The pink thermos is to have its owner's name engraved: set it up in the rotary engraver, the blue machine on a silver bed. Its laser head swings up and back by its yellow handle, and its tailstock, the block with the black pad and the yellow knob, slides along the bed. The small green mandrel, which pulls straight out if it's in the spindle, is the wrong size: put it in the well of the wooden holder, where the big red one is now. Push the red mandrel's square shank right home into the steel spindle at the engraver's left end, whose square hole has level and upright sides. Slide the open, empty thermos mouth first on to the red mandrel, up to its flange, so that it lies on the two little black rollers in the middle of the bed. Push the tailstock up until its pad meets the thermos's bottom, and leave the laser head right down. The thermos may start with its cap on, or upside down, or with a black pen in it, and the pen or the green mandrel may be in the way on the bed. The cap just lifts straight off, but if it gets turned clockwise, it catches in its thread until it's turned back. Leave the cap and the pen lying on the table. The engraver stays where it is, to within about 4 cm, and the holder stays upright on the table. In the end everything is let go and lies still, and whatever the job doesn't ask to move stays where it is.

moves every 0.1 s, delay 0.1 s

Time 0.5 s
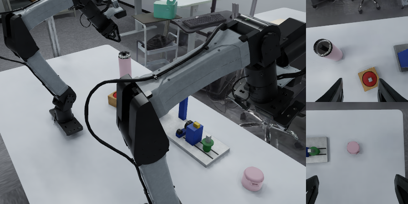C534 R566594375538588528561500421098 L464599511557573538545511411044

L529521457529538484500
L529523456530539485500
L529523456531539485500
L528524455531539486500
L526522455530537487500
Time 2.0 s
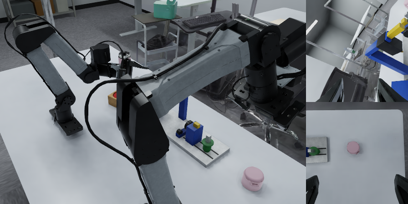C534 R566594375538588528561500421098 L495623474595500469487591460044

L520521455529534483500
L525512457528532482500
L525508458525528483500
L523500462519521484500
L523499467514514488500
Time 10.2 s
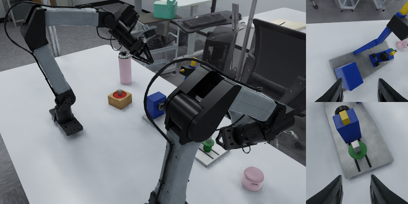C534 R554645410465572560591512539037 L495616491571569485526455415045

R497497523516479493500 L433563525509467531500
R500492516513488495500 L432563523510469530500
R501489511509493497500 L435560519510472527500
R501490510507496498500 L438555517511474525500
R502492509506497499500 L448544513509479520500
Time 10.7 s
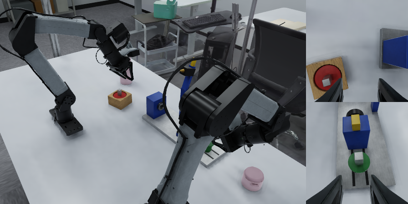C534 R552648415455567559581502559037 L471638498542590514566481427045

R501492509505498499500 L458535511508483516500
R501494508504499500500 L472522507506488511500
R500496505 L482514504504492507500
R501498503 L489509502502494504500
L490509499501496503500
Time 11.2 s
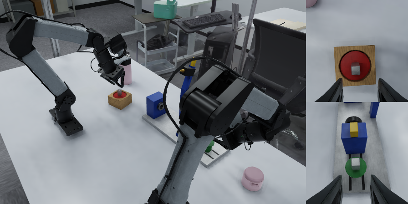C534 R552646417454564561580499560037 L461646501526593526577497436045

L491509498500497503500
L491509498500497503500
L494507499500497502500
L497504499
L499502499
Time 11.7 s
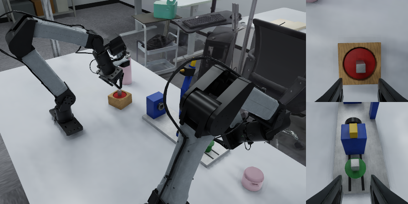C534 R552646417454564562580499560037 L458648501522594527579499439045

hold
hold
hold
hold
R497505503500499500500 L503505502
R493509507500497500500 L505510504
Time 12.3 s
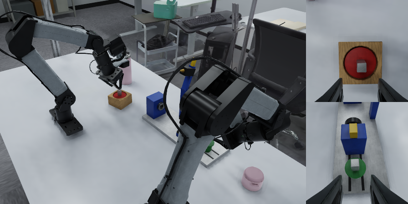C534 R552646417454564561580499561037 L458648501522593528579499439045

R488516512500497500500 L506519505
R484521515499498501500 L505526506
R482521510497499503500 L502525505498501503500
R481521504495501506500 L500520504498501503500
R488515499496502505500 L499512503499501503500
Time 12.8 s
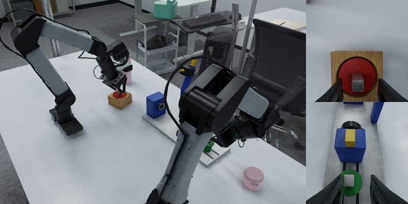C534 R549651425453564561576494565037 L462655503524593529579499439045

R491511495496502505500 L498508502
R493508494497502504500 L498505502
R493508494497502504500 L498504501
R493508494497501503500 L498504502
R493507494497501503500 L498504502
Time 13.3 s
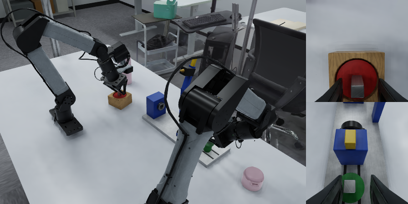C534 R548652425452564560577496564037 L462657503523593528579499439045

R495505495498501502500 L498503502
R497503497 L499501502
hold
hold
hold
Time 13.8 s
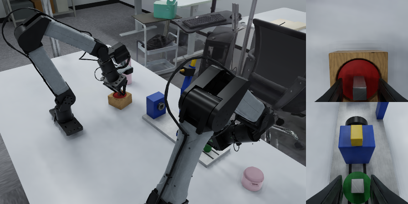C534 R546654424451564559577500563037 L461658503522594528578500438045

hold
R501499500500500499463 L501499500500500499460
R501499500500500499463 L501499500500500499460
R501499500500500499487 L500500500500500499478
R501498500500500500487 L500500499499500500486
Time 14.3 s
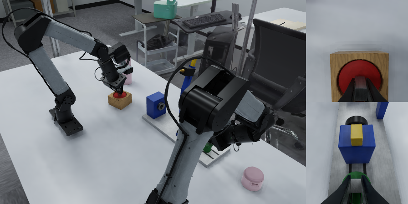C534 R546654424451564559577500563014 L461657504522593528579500438014

R500498500501500500487 L500500499499500500486
L501500499499500500486
R500494500 L502497500
R500489500 L503495501
R500477500 L504487503
R502465501 L506479504
R499452504501500496490 L507464505
R495445505501500493490 L507452506502500496490
R478448503497500492490 L500445513504500494490
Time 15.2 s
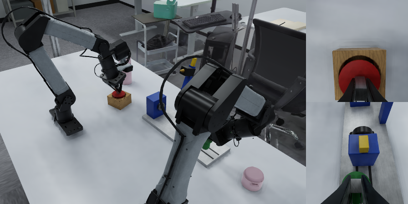C534 R544646422450565557577504563014 L460653503518595525579501438014

R465453502494501491490 L494440520506500492490
R449463504490505490490 L484443534508501490490
R439473503487508491490 L477448544509503489490
R435485510487513493490 L472455548509505490490
R440492518489517494490 L472460546509508490490
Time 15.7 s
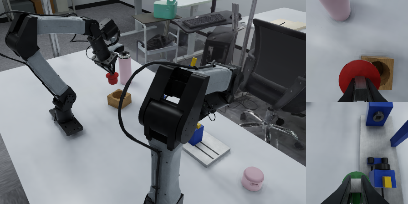C534 R518627425459575551575496567014 L449634518524591533584497445014

R446499529491521496490 L481466535508510492490
R451502536493523497490 L489471527507511493490
R458506546496524498490 L501479514505510495490
R463509553498524499490 L505484506504508496490
R469509563500523501490 L508486502503506497490
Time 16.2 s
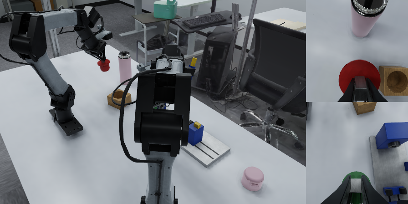C534 R491628441469579554583494556014 L442628528532588536580495441014

R471504568504522501490 L506487503503503497490
R473501572507520503490 L505487503503502497490
R472502573507518504490 L504487503503502497490
R473503574508517505490 L503489503502501498490
R472504575509516506490 L502493502
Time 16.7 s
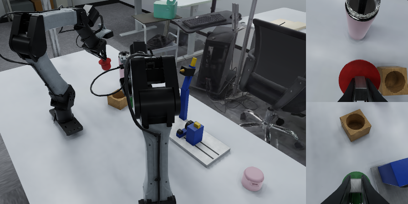C534 R477632465475574562591495541014 L443626529534587536579495438014

R474503571509514506490 L501497500
R477502567508513507490
R483500554507511506490
R488497543507509505490
R495495528505507502490
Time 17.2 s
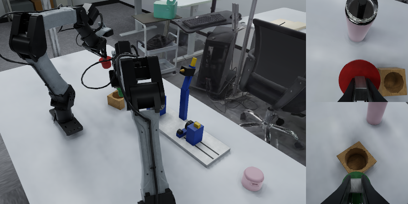C534 R464637491477567571596501529014 L443625529535586537578495438014

R499493518504505501490
R502493512504504500490
R502494510503503499490
R502495510503503499490
R502495509503503499490
